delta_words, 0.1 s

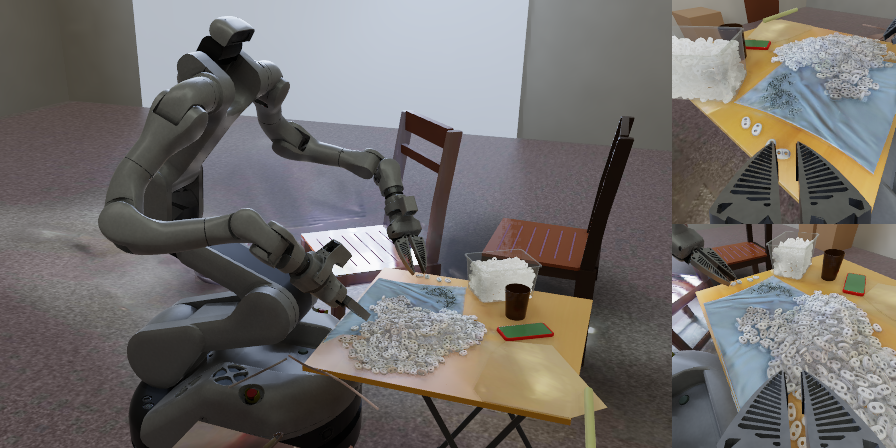R 62 788 1529, 59 71 40, 56 0 -83, 20. L 240 831 1892, 24 68 -70, -95 0 -32, 26. Base. Camera 854, 0 34 94, 100 0 0

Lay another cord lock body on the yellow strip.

R right 0 open 1 L right 2 up 6 away 2 tipaway 0 open 1 B500500500
